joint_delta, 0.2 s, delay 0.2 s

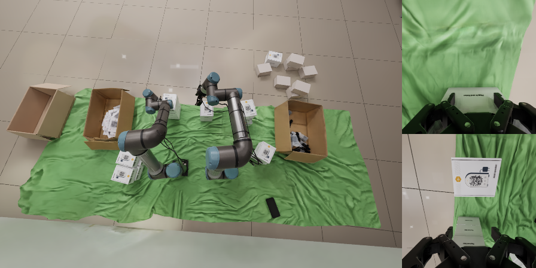R joints 95 -75 84 -101 -66 -84, 582 68 290, 0 41 -91, -100 0 0, 88. L joints 98 -62 97 -122 -103 101, 593 392 60, -1 -22 -97, 100 -5 0, 88. Camera 73 9 1205, 23 1 -97, 2 -100 -1

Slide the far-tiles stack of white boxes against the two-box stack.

R369451549559499357500 L398468553467498444500
